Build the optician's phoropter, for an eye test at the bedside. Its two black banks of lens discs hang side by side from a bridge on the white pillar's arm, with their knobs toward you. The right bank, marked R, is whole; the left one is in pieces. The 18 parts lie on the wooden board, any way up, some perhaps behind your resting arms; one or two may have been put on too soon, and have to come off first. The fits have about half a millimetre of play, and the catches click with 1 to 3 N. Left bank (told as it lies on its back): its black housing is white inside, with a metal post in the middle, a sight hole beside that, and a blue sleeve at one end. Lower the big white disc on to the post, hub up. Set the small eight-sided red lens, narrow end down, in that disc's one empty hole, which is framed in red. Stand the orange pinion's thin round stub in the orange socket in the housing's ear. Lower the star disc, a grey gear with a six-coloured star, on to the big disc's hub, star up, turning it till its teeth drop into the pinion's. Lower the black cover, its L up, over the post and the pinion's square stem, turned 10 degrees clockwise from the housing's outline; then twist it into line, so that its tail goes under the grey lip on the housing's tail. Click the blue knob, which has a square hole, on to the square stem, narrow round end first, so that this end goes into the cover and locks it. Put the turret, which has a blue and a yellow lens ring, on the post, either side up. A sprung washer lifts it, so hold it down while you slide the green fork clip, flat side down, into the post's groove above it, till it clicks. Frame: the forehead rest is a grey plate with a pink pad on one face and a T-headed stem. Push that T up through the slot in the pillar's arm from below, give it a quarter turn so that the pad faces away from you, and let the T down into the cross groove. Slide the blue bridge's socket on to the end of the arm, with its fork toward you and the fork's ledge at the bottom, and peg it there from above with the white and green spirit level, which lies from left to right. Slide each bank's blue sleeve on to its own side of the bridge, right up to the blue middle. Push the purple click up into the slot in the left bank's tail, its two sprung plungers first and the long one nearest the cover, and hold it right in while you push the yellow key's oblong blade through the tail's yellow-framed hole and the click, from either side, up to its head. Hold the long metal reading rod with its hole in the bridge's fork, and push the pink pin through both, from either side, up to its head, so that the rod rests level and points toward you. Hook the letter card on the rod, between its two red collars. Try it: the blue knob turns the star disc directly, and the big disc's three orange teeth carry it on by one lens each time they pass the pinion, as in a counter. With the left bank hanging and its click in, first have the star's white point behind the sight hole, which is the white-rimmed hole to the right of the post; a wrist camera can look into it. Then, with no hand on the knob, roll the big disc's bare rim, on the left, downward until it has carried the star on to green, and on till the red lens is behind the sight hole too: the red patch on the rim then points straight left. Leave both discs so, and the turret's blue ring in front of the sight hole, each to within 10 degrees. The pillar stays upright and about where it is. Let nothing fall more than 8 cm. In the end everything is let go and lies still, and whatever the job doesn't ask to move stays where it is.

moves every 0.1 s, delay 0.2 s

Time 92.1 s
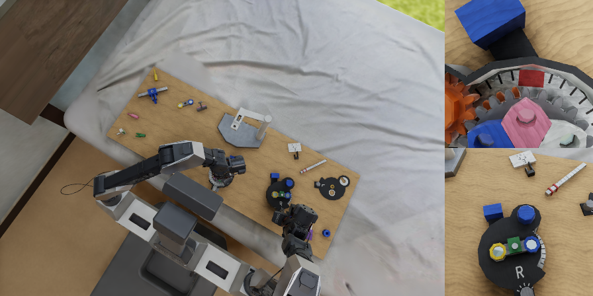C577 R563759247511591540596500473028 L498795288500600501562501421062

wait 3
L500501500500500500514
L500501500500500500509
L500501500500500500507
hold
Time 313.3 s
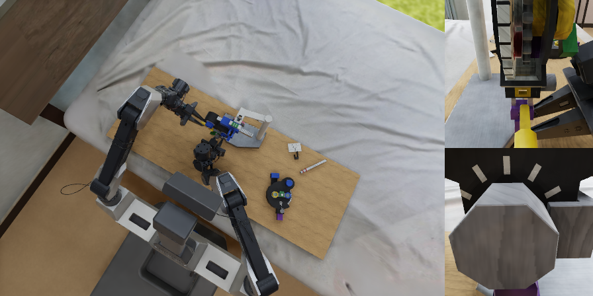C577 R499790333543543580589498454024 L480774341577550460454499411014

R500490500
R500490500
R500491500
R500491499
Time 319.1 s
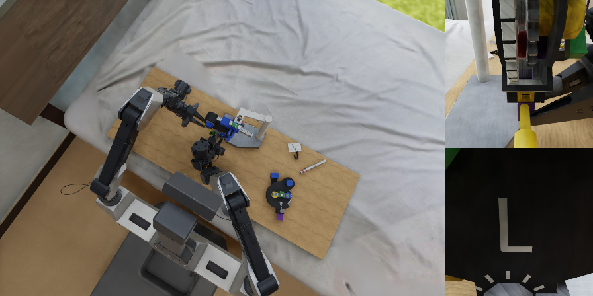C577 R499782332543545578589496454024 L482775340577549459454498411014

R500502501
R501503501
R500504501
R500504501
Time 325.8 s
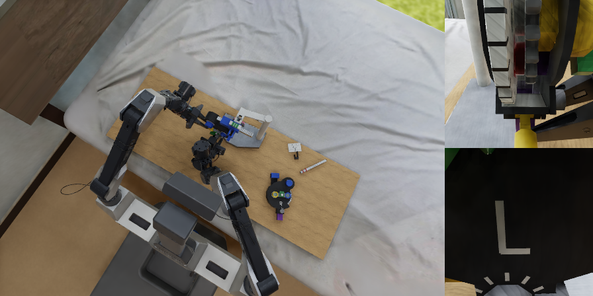C577 R499782332543544579588496453024 L486774338577551461455499411014

R498498501
R498498501
R499499501
hold
L503500498
L505500497
L507500496499501499490
L509499496
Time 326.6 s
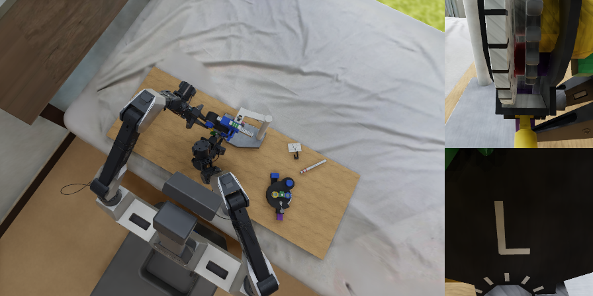C577 R499782332543544579588497453024 L487774338577551461455499411014

L509500495
R498499500 L510500494
R498499500 L500500500500500500490
R498499500
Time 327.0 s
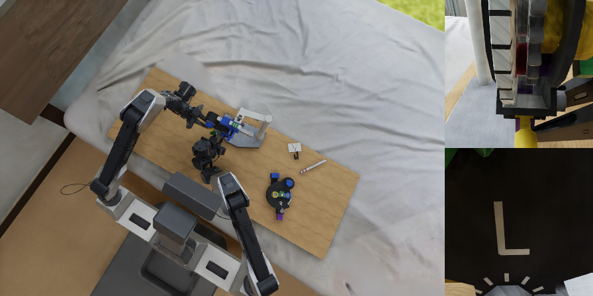C577 R500782333544544579588497453024 L487774338577551461456498410014

R498499500
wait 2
L503500498
L505500497500501499490
L506499496
L507500495501502498490
L509500494501502498490
L510500494
L511500493
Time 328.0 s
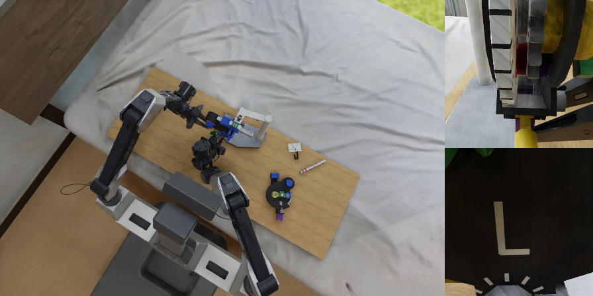C577 R500782333544544579588497453024 L487774338577551461456498410014

L500500500500500500490
hold
hold
hold
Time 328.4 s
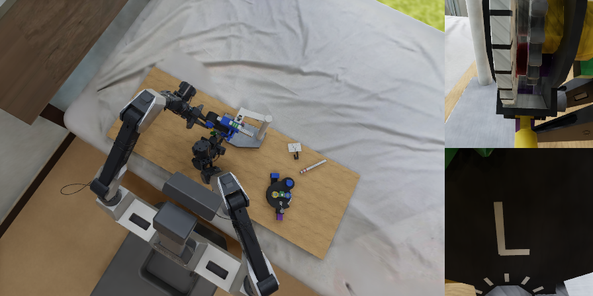C577 R500782333544544579588497453024 L487774338577551461457497410014

hold
L500500499501502498490
L499499498501503497490
L500499499502502497490
R503500500 L502499500504501497490
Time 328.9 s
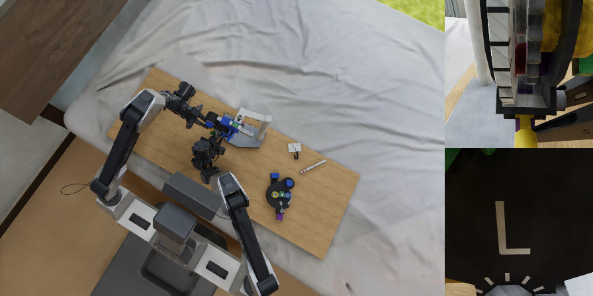C577 R499781333543544579588497453024 L486774338577551461456499410014

R503500500 L503498500504500497490
R502500500 L503497500503500498490
R502500500 L502496499501501499490
R502500500 L502495498499501500490
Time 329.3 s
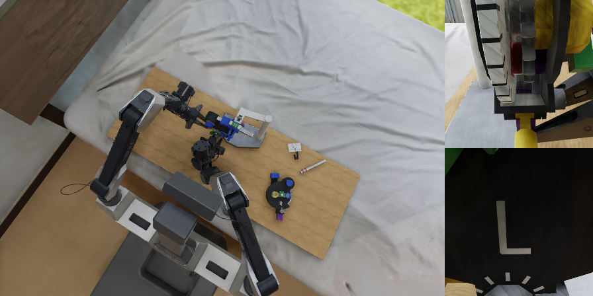C577 R499781333543544579588497453024 L486774338578549462455503411014

R502500500 L502497497497500501490
R502501500 L501498496495500501490
R502501500 L501499496495501501490
R503501500 L501500497494501501490
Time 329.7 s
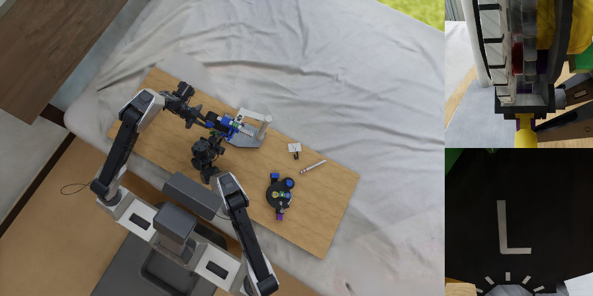C577 R499781333543544579589498454024 L486774338578550462455501411014

R503501500 L502501497495501501490
R503501500 L502502498496501500490
R502501500 L502502499498500500490
L502502500500500499490
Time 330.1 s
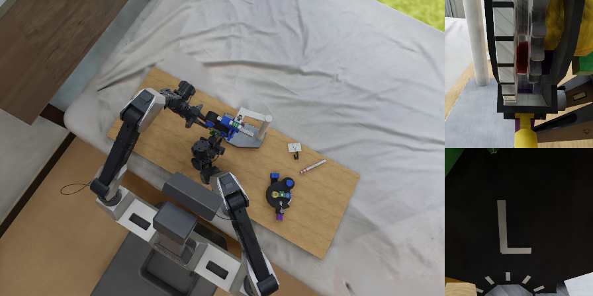C577 R499781333543544579589497454024 L486774338576550459455496411014

L502500500503500498490
L503498501505500498490
L502496500505501498490
L502495499505501497490
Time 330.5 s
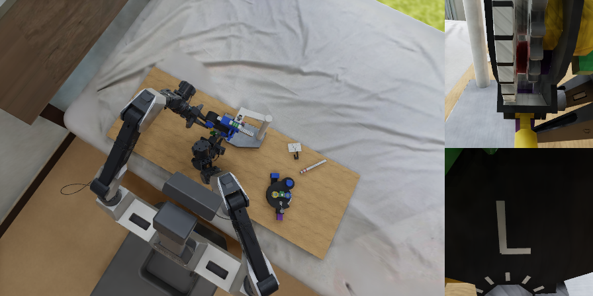C577 R499781333543544579588497453024 L486774338577549459454498411014

L501497498501500499490
L501499497497500501490
L501499497497500501490
L502499498
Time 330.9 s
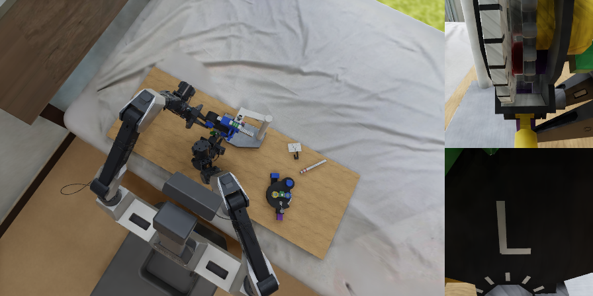C577 R499781333543544579588497454024 L486774338578550461455501411014

L502499498
L502499497
L502499498
L501499497
L502499498
L502499498
L502499498
L501499498
L501499498
L501499498
L503500498
L504501497
L506501496500501501490
L506501496
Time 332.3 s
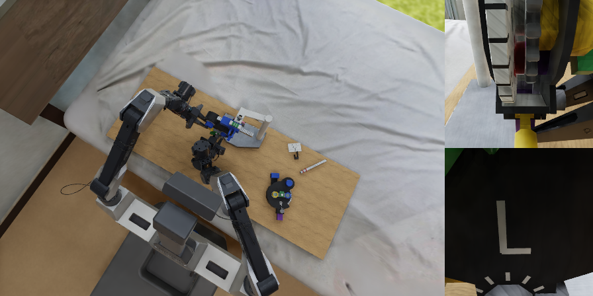C577 R499781333543544579588497453024 L486774338577550461455499411014

R498500500 L506501496
R498499500 L507501495
R498499500 L500500500500500500490
R497499500
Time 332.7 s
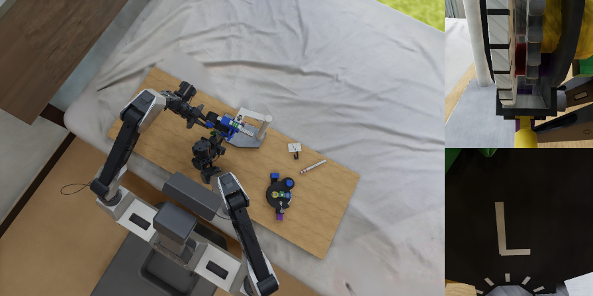C577 R500781332544544578588496453024 L487774338577550461455498411014

R497499500 L500500500
R498499500 L499500501
R498499500
L500501501
L500502502501499501490
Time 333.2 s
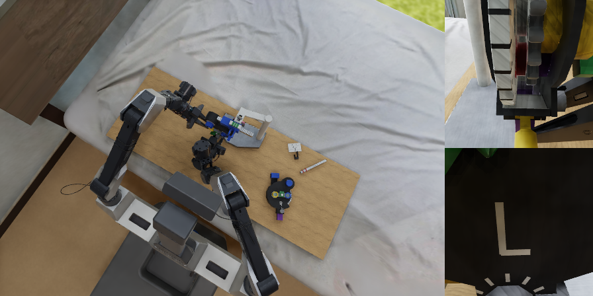C577 R500781333544544579588497453024 L487774338577550461455498411014

L501503502
L502504502502499501490
L500500500500500500490
hold
L499500501
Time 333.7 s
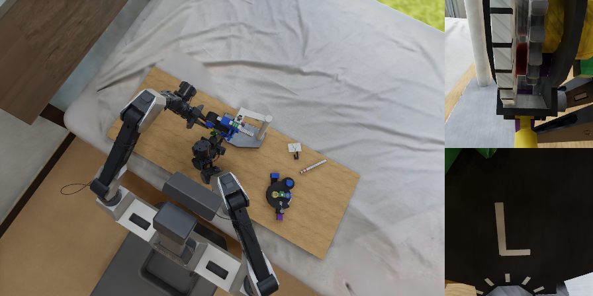C577 R500781332544544579588497453024 L487774338577550461456498410014

L499500502
L498501502
L497501503
L497501503
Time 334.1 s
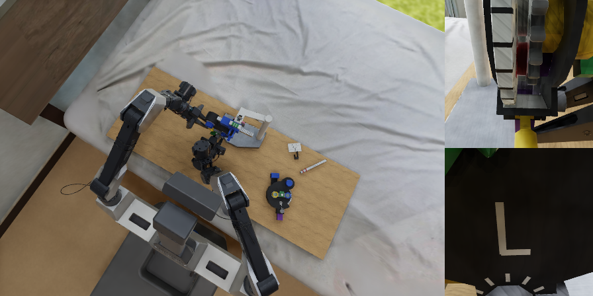C577 R500781332544544579588497453024 L487774338577550460456497410014

L497501504
L496501504
L496501504
L496502504
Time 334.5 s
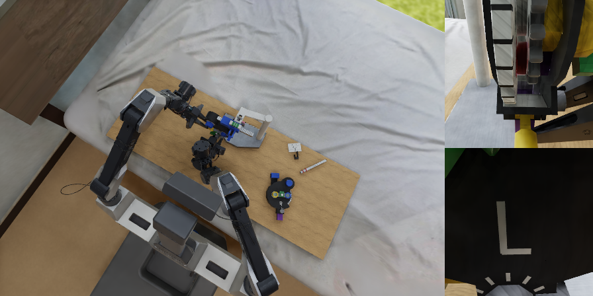C577 R499781333543544579588497453024 L486774338577550460455497411014

L496502504
L496502504
L497504504502499501490
L498506504504499500490
L499504505506499499490
L499501506506499499490
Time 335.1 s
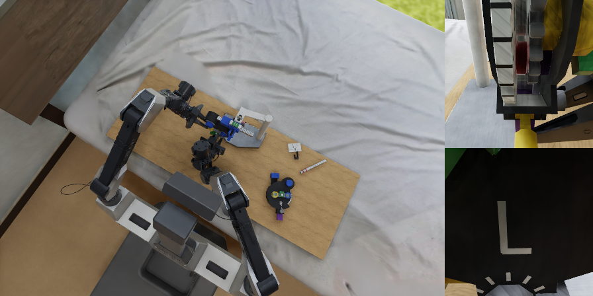C577 R499781333543544579588497453024 L486774338577549460455498411014

L499500506506499500490
L499499505506499500490
L499498505504499501490
L499497504501499501490
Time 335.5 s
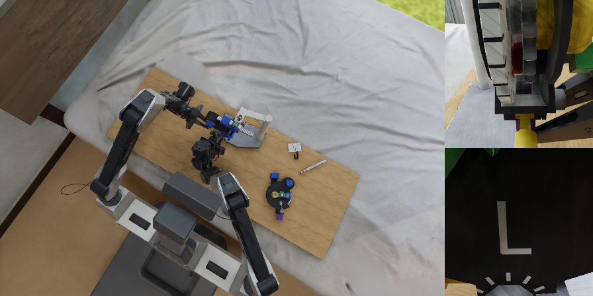C577 R499781333543544579588497453024 L487774338578549462455503411014

L498499502498500502490
L497501500497500503490
L497502501496499502490
L497504500496499503490
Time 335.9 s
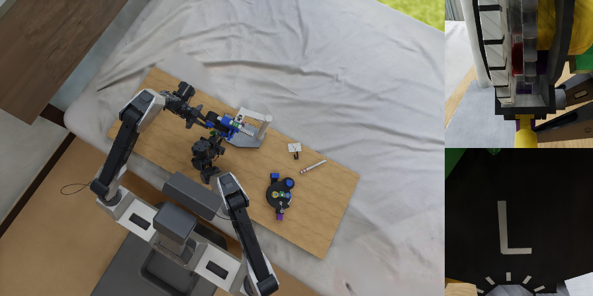C577 R499781333543544579588497453024 L486774338577550461455501411014

L497505502496499502490
L497506503497499502490
L498506505500499501490
L498506507
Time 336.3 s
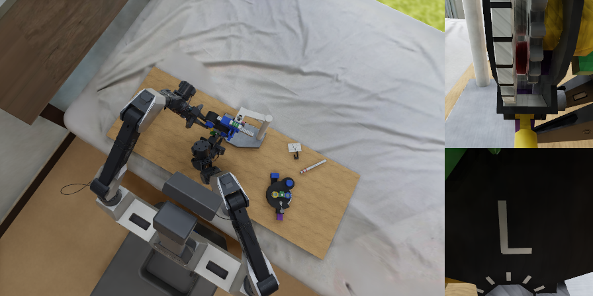C577 R499781333543544579588497453024 L486774338577549459455497411014

L498504507504499501490
L499501508506499500490
L499498507508499499490
L498497505508499499490
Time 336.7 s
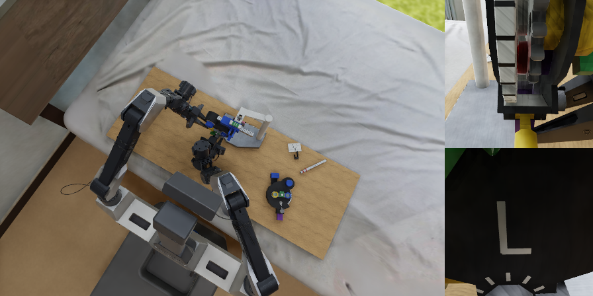C577 R499781333543544579588497453024 L487774338577548459454497411014

L497497503506499499490
L497497501505499499490
L496499500502499500490
L496502498499499502490
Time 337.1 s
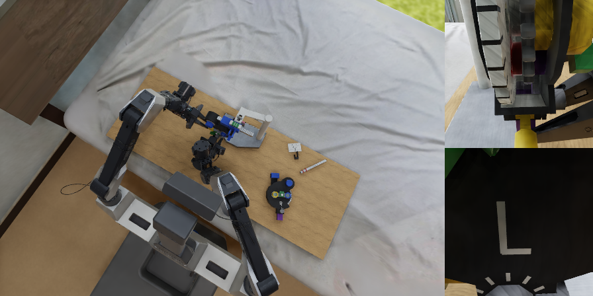C577 R499781333543544579588497453024 L487774338578550462455503411014

L496504500497499503490
L496505501495499503490
L497506503495499503490
L497508506495499503490
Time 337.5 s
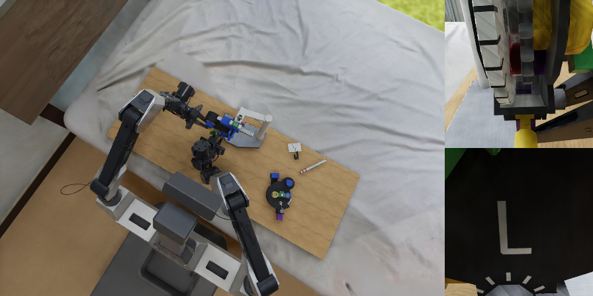C577 R499781333543544579588497453024 L486774338578550462455502411014

L498507507497499503490
L499506509499499503490
L498502506503499501490
L497500502507499499490
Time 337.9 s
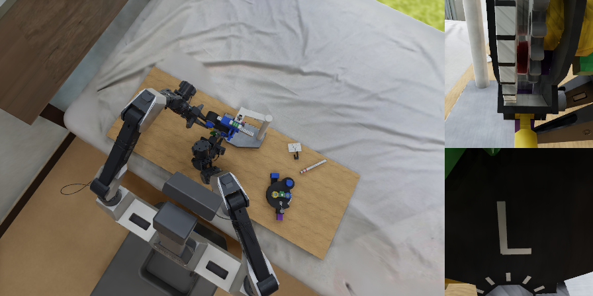C577 R499781333543544579588497453024 L487774338577548458454496411014

L496500503506499500490
L496500503503499502490
L497500503
L498501503
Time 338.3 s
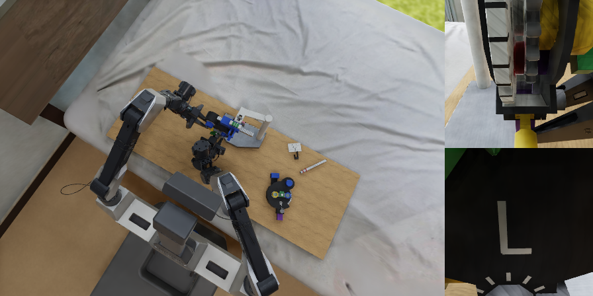C577 R499781333543544579588497453024 L487774338578549460454500411014

L498501504
L498501503
L498501503
L498501503
L498501503
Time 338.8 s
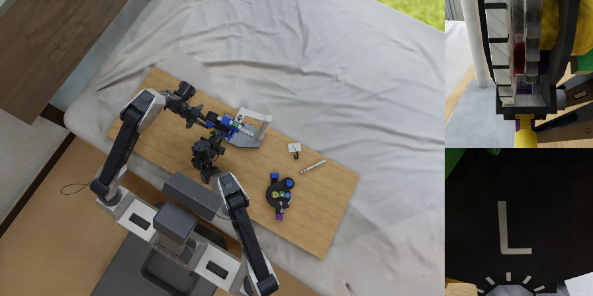C577 R499781333543544579588497453024 L486774338577550460454500411014

L498501503
L499501502
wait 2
L501501500
L503500499
L505500497
L506500496499500499490
L507500495
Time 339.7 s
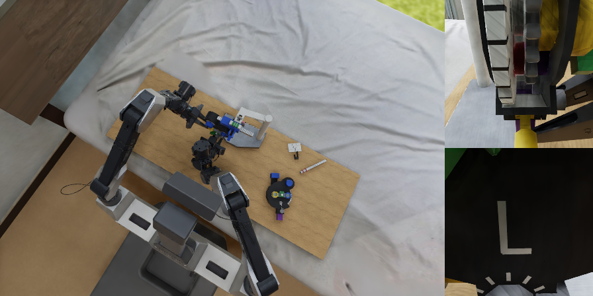C577 R499781333543544579588497453024 L486774338577550461455500411014

L507500494
L508499494
R498500500 L508499493
R498500500 L500500500500500500490
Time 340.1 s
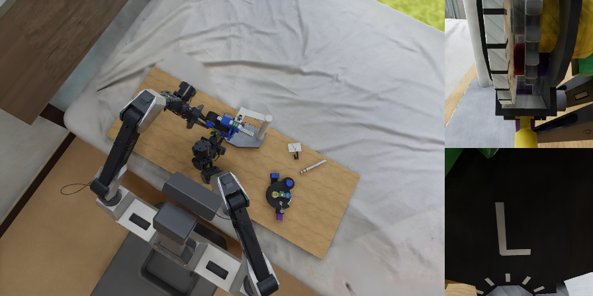C577 R500781333544544579588497453024 L487774338577550462456500410014

R497500500
R497500500
hold
hold
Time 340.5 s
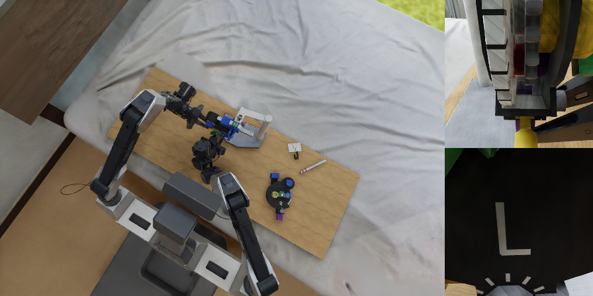C577 R500781332544544579588497453024 L487774338577551462456500410014

L503500498
L504499496499502499490
L506499494499502498490
L507498493498502498490
L508498492499502498490
L509498492499502498490
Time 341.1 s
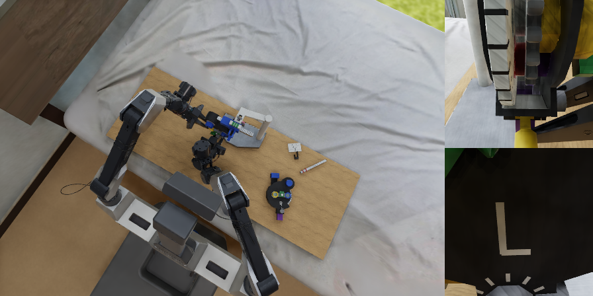C577 R500781332544544579588497453024 L487774338577551461456499410014

L511499491499502498490
L512499490499503499490
L500500500500500500490
hold
